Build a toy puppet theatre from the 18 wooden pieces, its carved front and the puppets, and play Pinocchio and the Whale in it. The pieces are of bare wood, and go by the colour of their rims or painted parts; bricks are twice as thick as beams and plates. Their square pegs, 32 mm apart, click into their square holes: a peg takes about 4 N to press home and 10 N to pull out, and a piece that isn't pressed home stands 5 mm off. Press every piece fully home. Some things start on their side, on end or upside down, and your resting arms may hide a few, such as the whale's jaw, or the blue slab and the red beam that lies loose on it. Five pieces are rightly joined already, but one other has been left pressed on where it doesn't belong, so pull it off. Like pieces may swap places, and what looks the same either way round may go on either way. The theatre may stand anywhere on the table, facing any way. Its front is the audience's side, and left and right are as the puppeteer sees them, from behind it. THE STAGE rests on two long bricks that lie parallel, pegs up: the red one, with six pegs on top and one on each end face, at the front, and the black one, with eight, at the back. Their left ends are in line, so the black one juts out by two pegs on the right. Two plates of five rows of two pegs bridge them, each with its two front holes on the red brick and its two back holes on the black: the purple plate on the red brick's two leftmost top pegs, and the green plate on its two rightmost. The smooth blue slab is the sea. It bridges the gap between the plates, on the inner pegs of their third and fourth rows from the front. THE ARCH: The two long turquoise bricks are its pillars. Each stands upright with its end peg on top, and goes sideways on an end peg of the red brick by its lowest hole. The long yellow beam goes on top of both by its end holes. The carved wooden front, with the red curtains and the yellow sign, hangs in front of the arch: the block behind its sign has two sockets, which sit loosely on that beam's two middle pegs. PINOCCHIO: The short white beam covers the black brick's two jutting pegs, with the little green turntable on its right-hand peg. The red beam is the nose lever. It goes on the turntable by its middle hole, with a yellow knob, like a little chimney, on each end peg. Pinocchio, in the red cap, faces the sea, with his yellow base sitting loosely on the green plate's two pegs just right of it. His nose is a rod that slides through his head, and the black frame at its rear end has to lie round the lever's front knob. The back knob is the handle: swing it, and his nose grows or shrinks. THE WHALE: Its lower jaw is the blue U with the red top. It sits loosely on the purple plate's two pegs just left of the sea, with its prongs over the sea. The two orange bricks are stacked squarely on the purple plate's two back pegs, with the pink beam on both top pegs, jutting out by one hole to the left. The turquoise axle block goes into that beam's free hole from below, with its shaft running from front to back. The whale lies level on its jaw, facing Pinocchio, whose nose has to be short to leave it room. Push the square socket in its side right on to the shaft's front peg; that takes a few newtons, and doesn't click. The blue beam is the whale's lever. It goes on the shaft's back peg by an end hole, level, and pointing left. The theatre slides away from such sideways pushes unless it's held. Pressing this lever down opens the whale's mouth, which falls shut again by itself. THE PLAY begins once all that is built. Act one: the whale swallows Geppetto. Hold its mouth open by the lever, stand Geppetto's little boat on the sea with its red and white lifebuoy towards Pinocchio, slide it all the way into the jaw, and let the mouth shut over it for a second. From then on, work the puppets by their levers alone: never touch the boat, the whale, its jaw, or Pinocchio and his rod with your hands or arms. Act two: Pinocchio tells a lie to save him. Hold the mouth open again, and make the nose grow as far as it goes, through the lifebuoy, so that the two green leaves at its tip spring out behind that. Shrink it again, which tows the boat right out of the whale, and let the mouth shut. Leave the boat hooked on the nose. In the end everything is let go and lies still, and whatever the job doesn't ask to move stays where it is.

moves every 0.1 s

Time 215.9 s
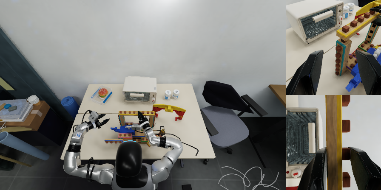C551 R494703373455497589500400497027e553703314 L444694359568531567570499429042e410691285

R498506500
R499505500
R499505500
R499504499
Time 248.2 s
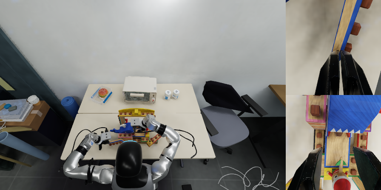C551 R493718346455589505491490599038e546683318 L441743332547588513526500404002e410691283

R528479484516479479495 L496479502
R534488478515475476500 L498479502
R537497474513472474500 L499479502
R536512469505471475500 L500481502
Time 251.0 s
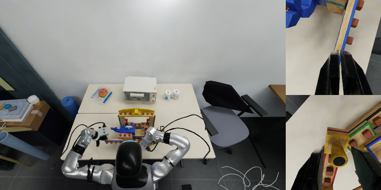C551 R515733328498600499424499565031e555677309 L442727332548587513527500404002e411687282

R501506500501499499486
R500502500501500500492
hold
hold
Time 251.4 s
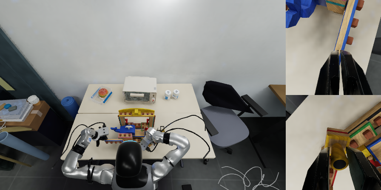C551 R515734328498600500424499565021e555677309 L442727332548587513527500404002e411687282

hold
hold
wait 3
L499504500
L497507500
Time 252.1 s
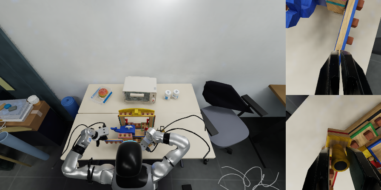C551 R515734328498600500424499565021e555677309 L442727333548587513526500404002e411687282

Re498494499 L497510500
Re498494499 L497511499
L498512499
R501502499 L499512498
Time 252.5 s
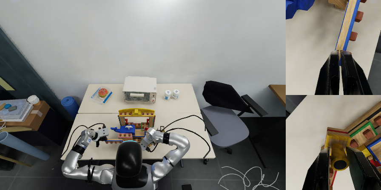C551 R515734328499600501424498565021e555676309 L440731333547587514526501404002e411687282

L499515499
L500518498
L501520499
L501520498
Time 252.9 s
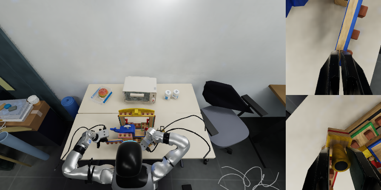C551 R515734328499600501424499565021e555676309 L440736333548587514527500404002e410688282

L503520498
L503521498
L506521498
L507520497
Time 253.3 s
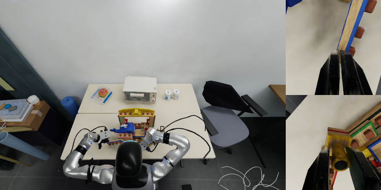C551 R515734328499600501424498565021e555676309 L441742333548586515528501404002e410692283

L508519497
L508519497
L505513497
Re498496500 L502507496
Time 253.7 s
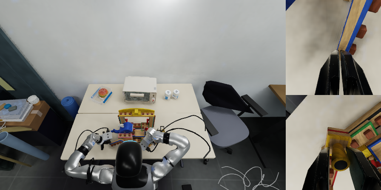C551 R515734329498600501424498565021e555676309 L444747333548586515528501404002e410695284

Re498495500 L501503496
L501502496
R500501498 L501502497
L501502497
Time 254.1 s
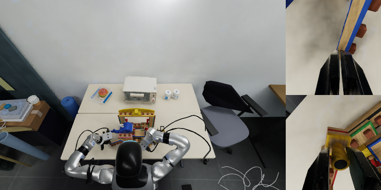C551 R515734328499600501424498565021e554675309 L444748333548587514528501404002e410695284

L501502497
L501501498
hold
hold
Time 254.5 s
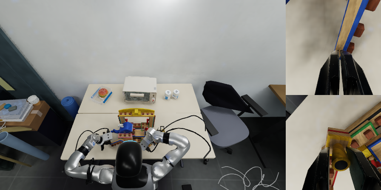C551 R515734328498600501424498565021e554675309 L444748333548587514527500404002e410695284

hold
R502500498500496500500
R504500496500494500500
R506500495500491499500
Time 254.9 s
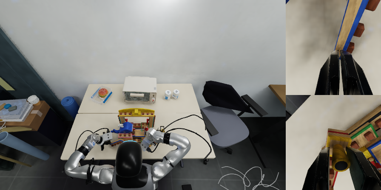C551 R515734327498600500421498562021e555675308 L444748333548587513527500404002e410695284

R507501495500491499500
R508501494500489499500
R510501493500487499500
R512501492500485499500
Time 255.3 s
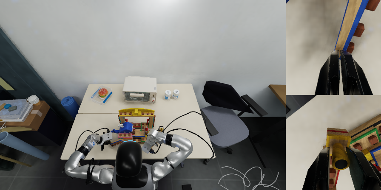C551 R518734326498600501414498551021e558675305 L444748333548587513527500404002e410695284

R513501492499484499500
R514502492499484499500
R514502494499484499500
R515502495500485499500
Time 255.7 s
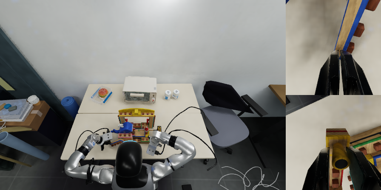C551 R522734323498600500406498534021e561676300 L444748333548587513527500404002e410695284

R515501496500484499500
R516501497500484499500
R516502498499484499500
R517502499499485499500
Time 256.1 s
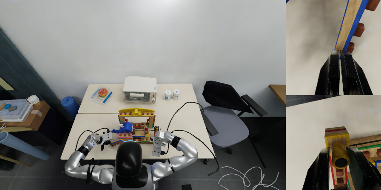C551 R527734323498600500401498515021e563677297 L444748333548587513527500404002e410695284

R516502500499485499500
R516501501499485499500
R516501502499485499500
R516501503500485499500
